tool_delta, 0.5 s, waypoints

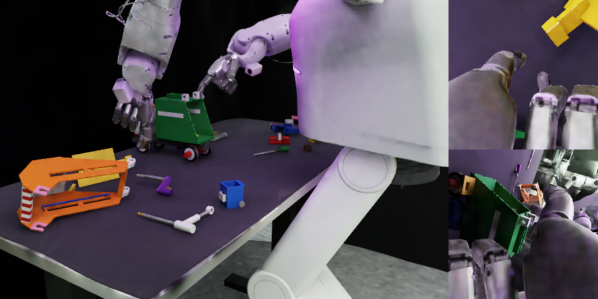R -13 156 1255, 2 53 -85, 76 -56 -33, 92, tips -52 -42 201, -53 -150 200, -18 -75 99, 1 -78 91, 19 -87 80. L -212 267 1029, -5 95 -30, -52 23 82, 26, tips -43 78 196, -41 112 196, -17 75 101, 3 76 93, 21 82 84. Camera 338, 0 26 97, 100 0 0

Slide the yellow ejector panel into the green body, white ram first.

R500500500500500500502t500500500i500500500 L526500500510528511502t500500500i500500500
